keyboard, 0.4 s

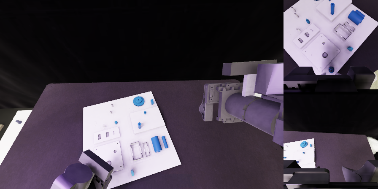R 220 346 185, -4 67 74, 100 -1 6, 74. L -160 520 -14, 25 87 43, 86 1 -51, 35. Camera 565, -2 81 58, 100 3 0

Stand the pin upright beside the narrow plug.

L> d5 r10 w64 k2 q3 j1 x1
